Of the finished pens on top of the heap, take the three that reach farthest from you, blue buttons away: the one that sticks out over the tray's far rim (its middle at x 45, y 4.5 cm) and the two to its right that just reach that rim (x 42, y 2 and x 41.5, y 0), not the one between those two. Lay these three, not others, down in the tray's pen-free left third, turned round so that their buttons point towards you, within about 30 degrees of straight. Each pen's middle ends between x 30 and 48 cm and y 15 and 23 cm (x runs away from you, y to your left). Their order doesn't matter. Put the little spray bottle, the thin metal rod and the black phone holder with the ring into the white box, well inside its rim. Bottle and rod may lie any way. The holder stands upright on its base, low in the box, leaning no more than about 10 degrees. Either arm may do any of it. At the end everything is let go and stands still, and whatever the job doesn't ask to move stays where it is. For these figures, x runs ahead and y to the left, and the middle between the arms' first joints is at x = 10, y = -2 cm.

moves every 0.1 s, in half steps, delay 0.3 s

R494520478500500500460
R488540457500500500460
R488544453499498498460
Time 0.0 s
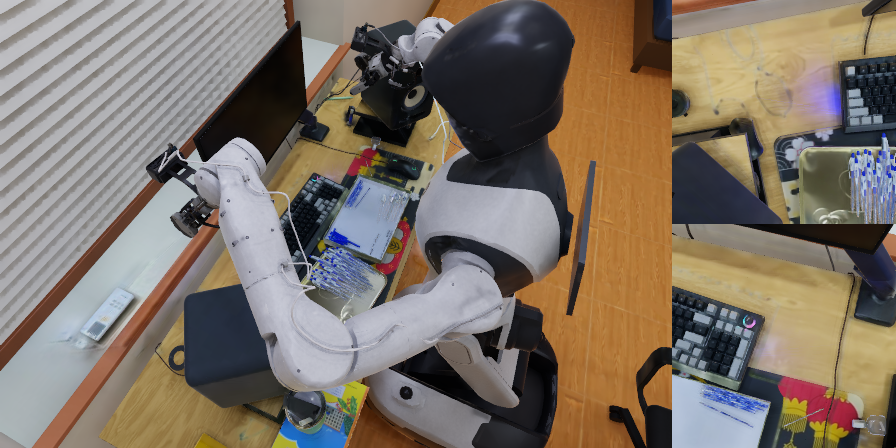C556 R511682500420558513515499599121e628687497 L429675377451581531553500585120e495645291

R489542454499498498460
R487544451500500500460
R485550443500498500460e498498501
R491532460500498500474e499494503
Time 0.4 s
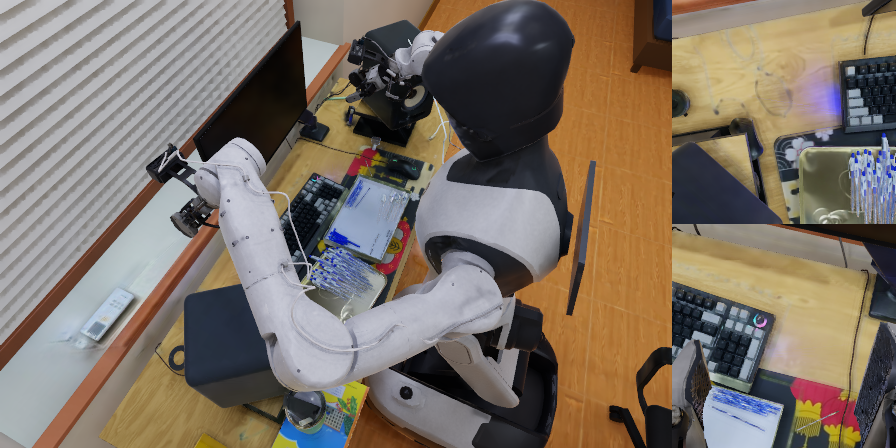C556 R509689493420558513515499599069e628688497 L429675377451581531553500585120e495645291

R493532463502494495488
R487538455504490494500
R485544447503488492500
R486546444504484489500
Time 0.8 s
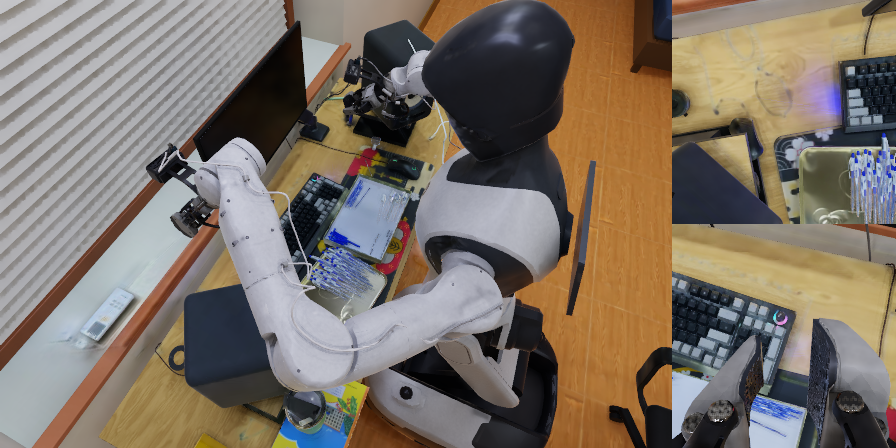C556 R507697484420559512515499599021e627689497 L429675377451581531553500585120e495645291

R485544443505480487500
R484542445505480487500
R483540448505480487500
R484544445504478485500
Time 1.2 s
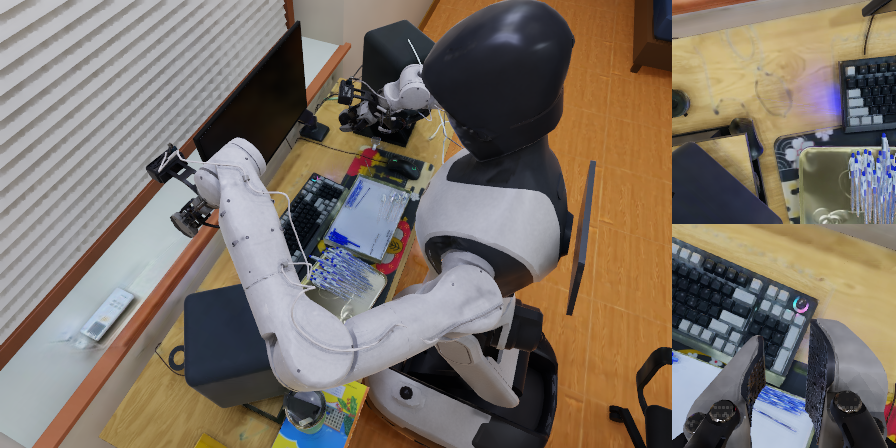C556 R504706474424564507505495600020e621693497 L429675377451581531553500585120e495645291

R485542447505480487500
R485544447505482487500e453504499
R484546445504480485500e451500500
R484542450505480487500
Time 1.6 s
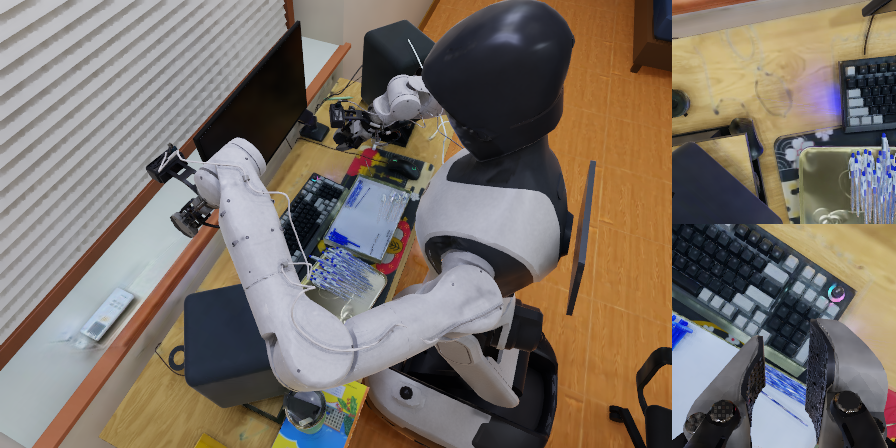C556 R502716464431572498489491599020e611699496 L429675377451581531553500585120e495645291

R484542450505480487500
R485546447505480484500
R486544449505480487500e446494495
R485542447505480487500e449486496
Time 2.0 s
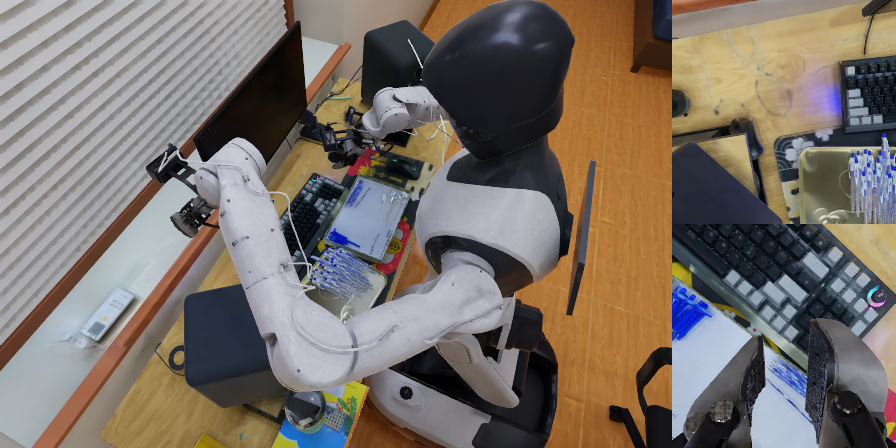C556 R499725453439579492474490596020e601700495 L429675377451581531553500585120e495645291

R485544452508480485500
R484542450506480486500
R486544449505482487500
R485546447504480485500e441482484
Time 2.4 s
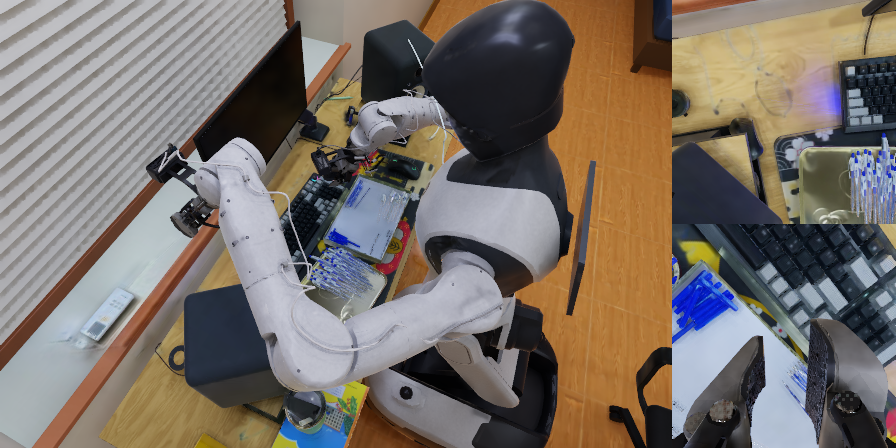C556 R496735442450585487459490591020e591701493 L429675377451581531553500585120e495645291

R486544449504480485500e440474487
R483540457509482487500
R484544450506480486500
R486544449505480487500
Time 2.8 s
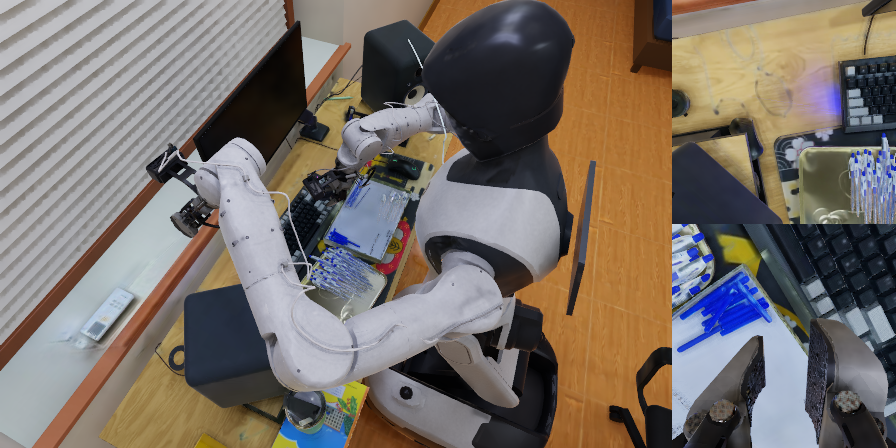C556 R494744431462591483445493583020e579701488 L429675377451581531553500585120e495645291

R485546452506482486500e439476467
R486546449506480486500e436468465
R484538459507482488500
R489524474505490491500
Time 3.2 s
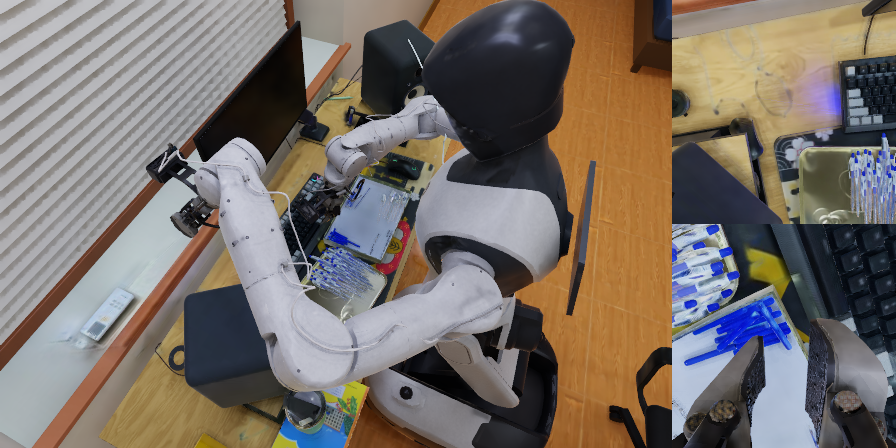C556 R491754421474595482434496575020e568701482 L429675377451581531553500585120e495645291

R494520478504492494500
R492520479504490494500e468474480
R493520477503490492500e465468479
R489514487505494496500
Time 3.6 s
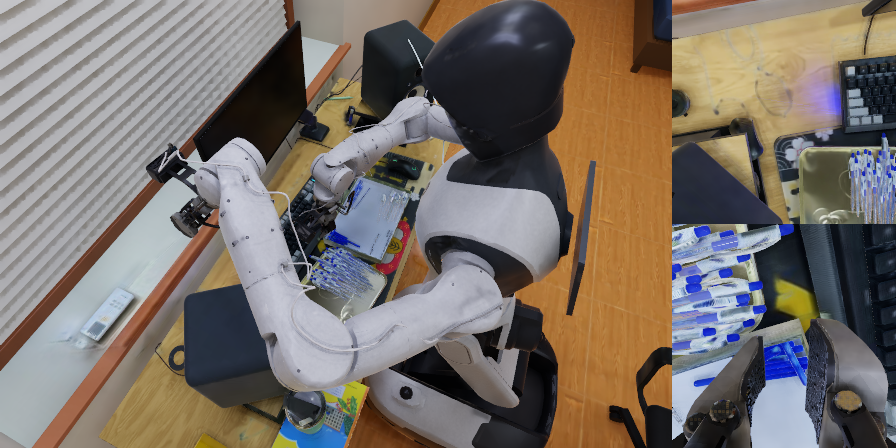C556 R489761414483597483426499567020e558697475 L429675377451581531553500585120e495645291

R494512487503496496500
R496510488501494497500
R497510490e484478490
R497510490501496497500e481472489
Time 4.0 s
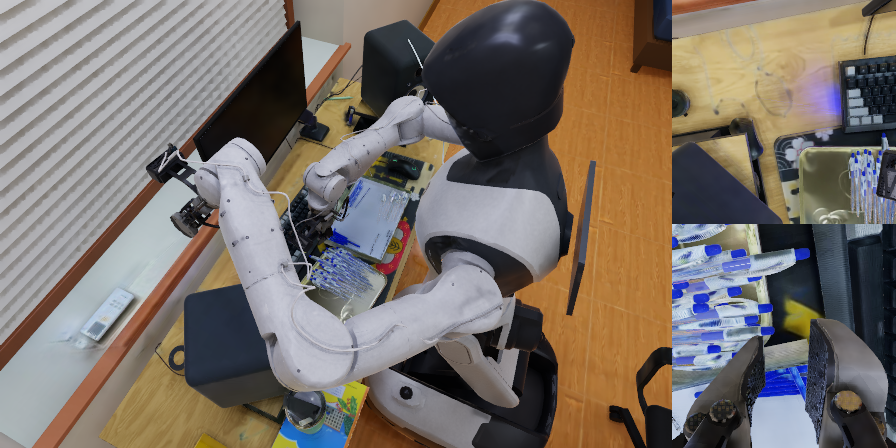C556 R488764410489598484422502563020e553694471 L429675377451581531553500585120e495645291

R495508494505496497500
R494508492504496498500
R497506495
R499502498504452507500
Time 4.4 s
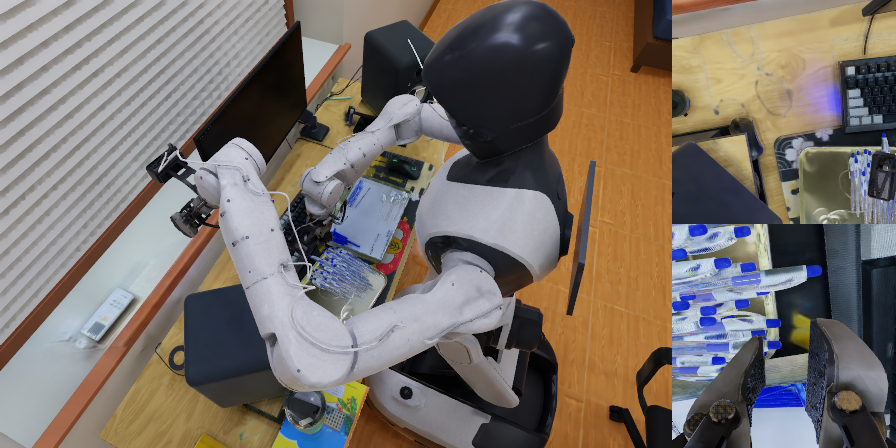C556 R487767407492598484420503560020e550691469 L429675377451581531553500585120e495645291

R500500500507406514500e492468502
R499498503509396518500e492468502
R497498504511396517500
R501500502511394517500
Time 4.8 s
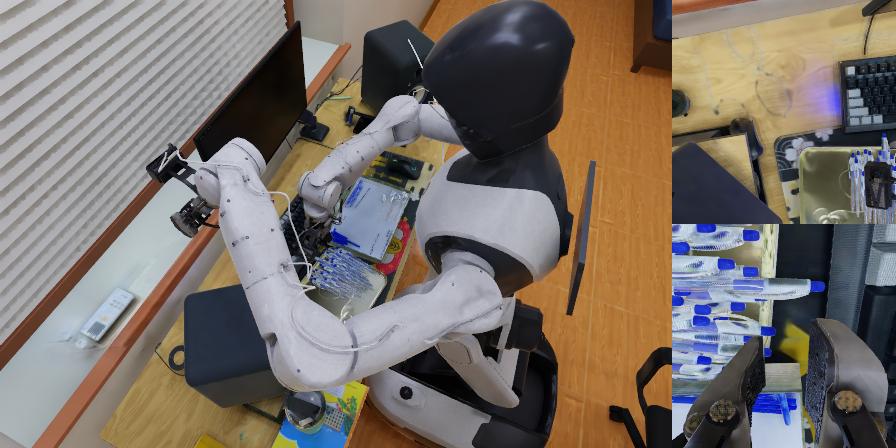C556 R487768406493598483407499536020e549690467 L429675377451581531553500585120e495645291

R500498500509394518500
R504498503510394515500e472392480
R504498512514374520500e472380465
R509500518515404513500e481410471
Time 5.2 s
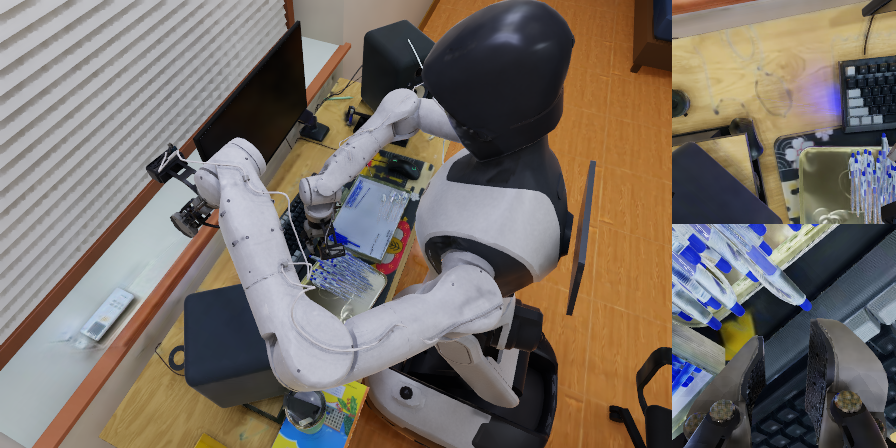C556 R487768405492598482411484456020e547681467 L429675377451581531553500585120e495645291

R519502524515432504500e488438479
R513500522511468499500e495468489
R503500510504494500500
hold
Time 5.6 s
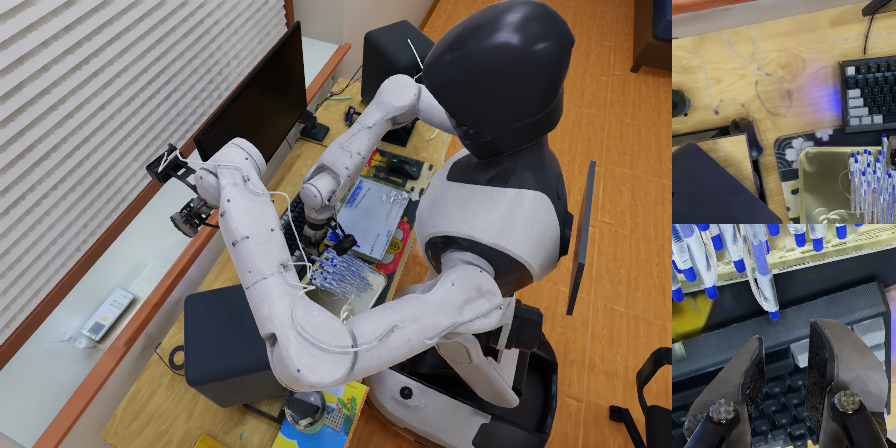C556 R486767404491598482442480421020e544670464 L429675377451581531553500585120e495645291

hold
R494516496
R485532496
R492526497e487496473
R497524499e489490472
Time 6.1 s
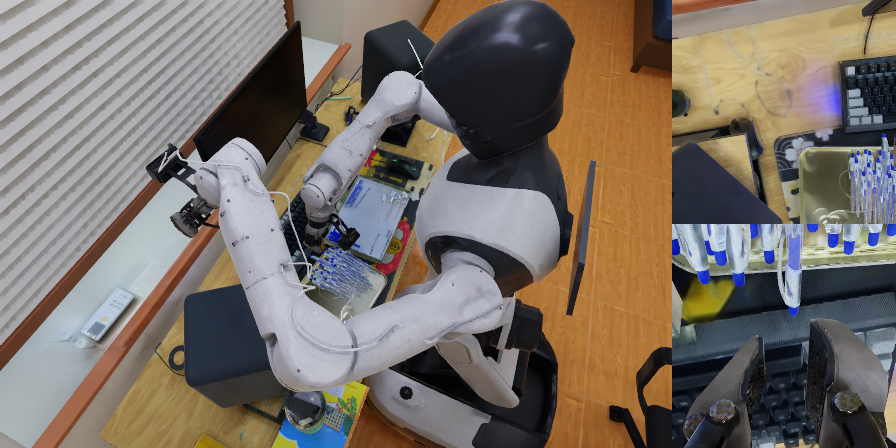C556 R486768406492598484449482416020e543667462 L429675377451581531553500585120e495645291

R491522504
R493524504
R498522496
R500518496e492498479
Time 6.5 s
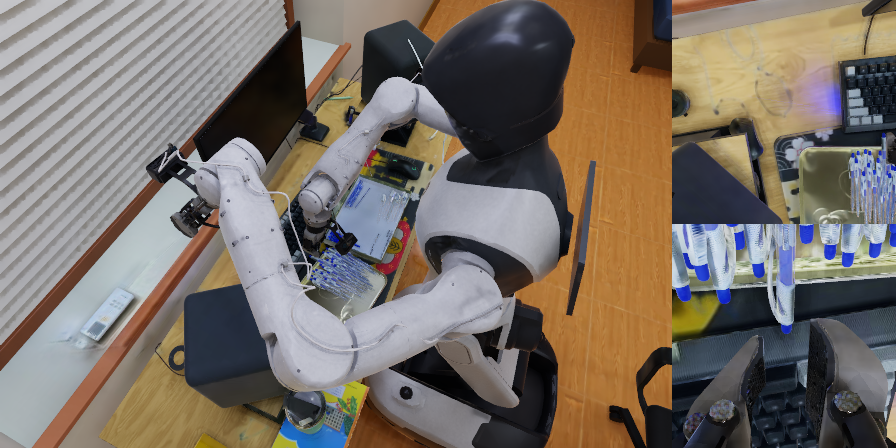C556 R485773405492598484449482416020e541667458 L429675377451581531553500585120e495645291

R501516497e492494479
R497512504
R496510502
R499510498
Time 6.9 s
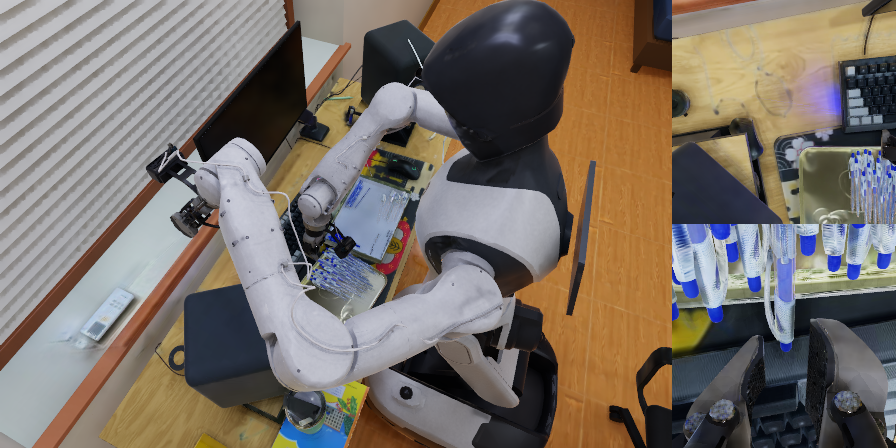C556 R484777405492598484449482416020e540669455 L429675377451581531553500585120e495645291

R501510497
R500508500e495494485
R500506500e495492485
R497502504
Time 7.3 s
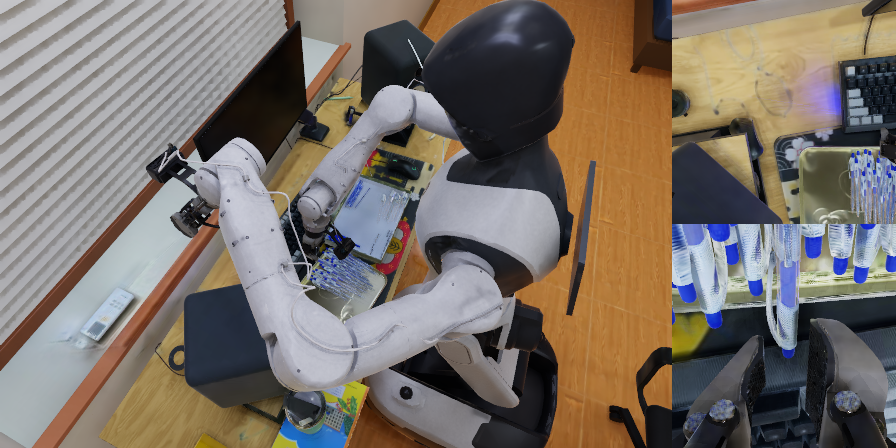C556 R484779405492598484449483416020e539669453 L429675377451581531553500585120e495645291

hold
hold
hold
R498500501500500500479
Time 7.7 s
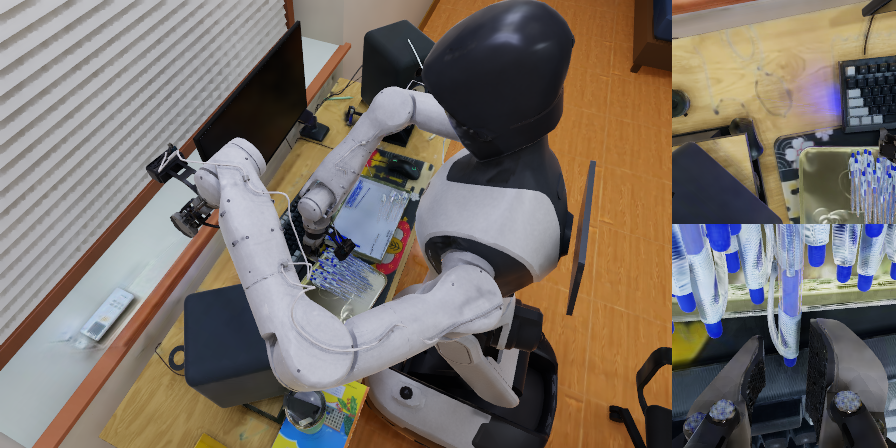C556 R484780405492598484449483416020e539668452 L429675377451581531553500585120e495645291

R500500500500500500479
R500500500500500500490
R500500500500500500490
R500500500500500500490
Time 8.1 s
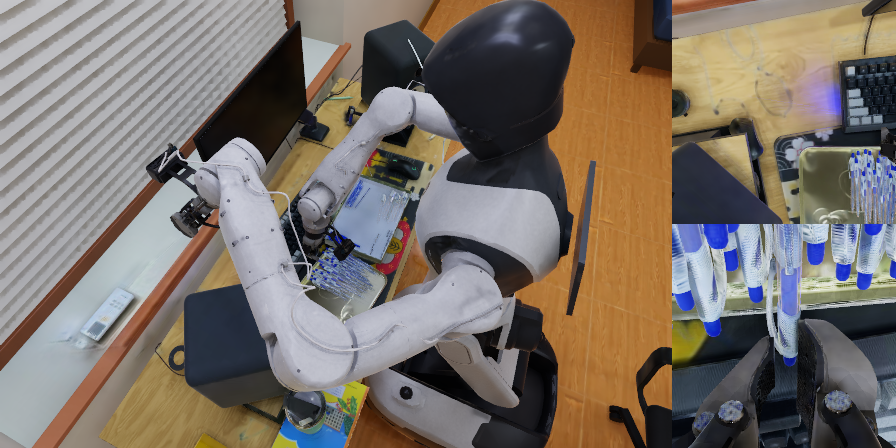C556 R484780405492598484449483416010e539668452 L429675377451581531553500585120e495645291

R500492500
R500484500
R500464500
R498452501
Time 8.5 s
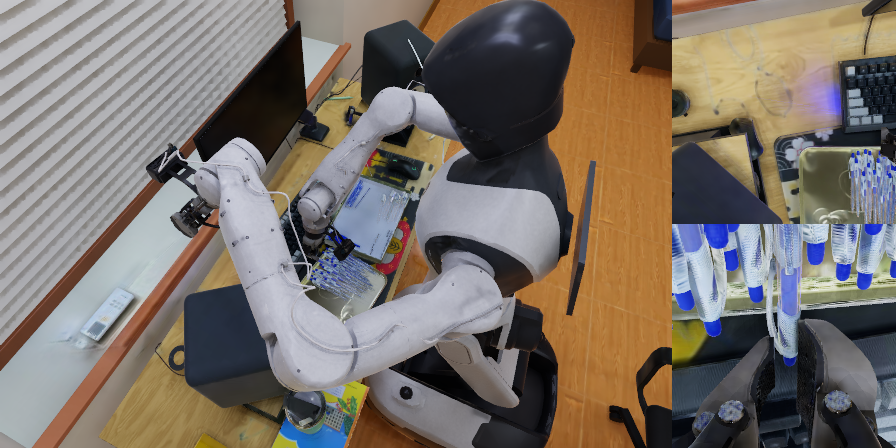C556 R484780405492598484449483416010e539668452 L429675377451581531553500585120e495645291

R496444502
R498446501e505450497
R498466501e504466494
R497488504
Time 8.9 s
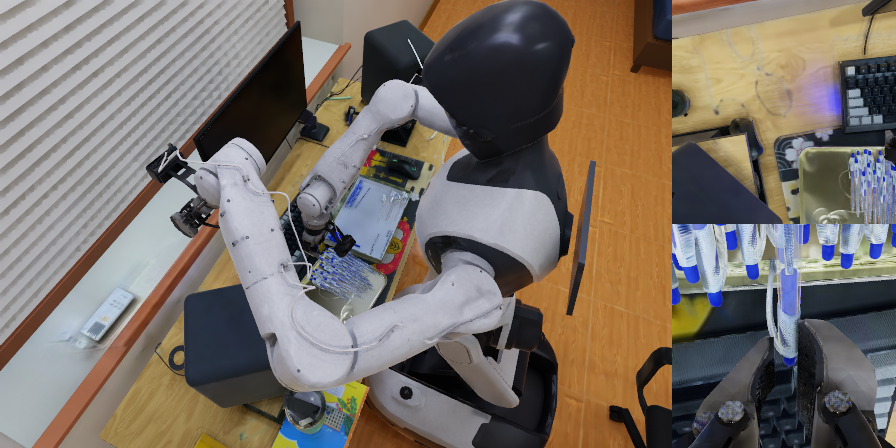C556 R484771405492599485449483416010e540662453 L429675377451581531553500585120e495645291

hold
hold
hold
hold
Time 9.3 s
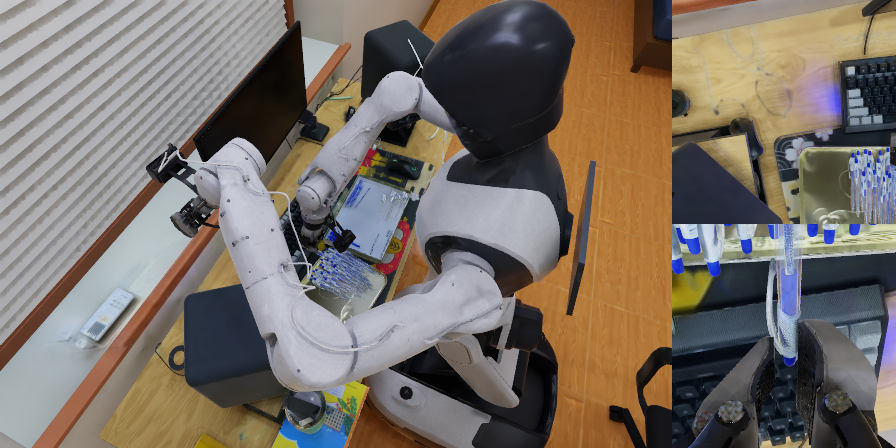C556 R484767405492598484449483416010e540658453 L429675377451581531553500585120e495645291

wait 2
R520500481498516496490
R540500464497534495490
R552500448495534494490
R556502446495530494490e498492492
R546500457496522495490e496482482
R540498467500524496490
R537498466499534494490
